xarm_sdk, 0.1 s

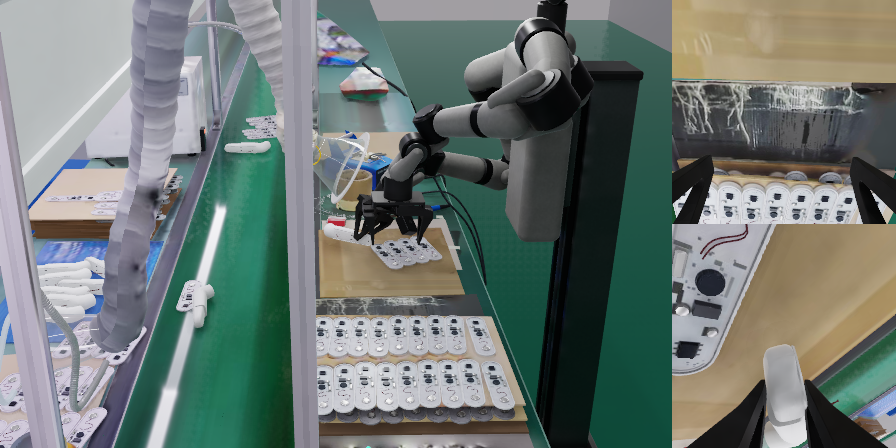R 369 -36 43, 49 4 -87, 61 70 37, 23. L 311 193 137, 2 2 -100, -100 -2 -2, 89. Camera 462 1735 823, -2 -92 -39, -100 2 0
right.set_servo_cartesian([368.8, -35.6, 43.4, 156.7, 18.7, 131.1])
right.set_gripper_position(218)
left.set_servo_cartesian([310.7, 193.5, 137.0, -178.9, 1.2, -88.6])
left.set_gripper_position(843)

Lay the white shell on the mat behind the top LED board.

right.set_servo_cartesian([363.7, 7.8, 39.8, 160.4, 18.7, 129.1])
right.set_gripper_position(0)
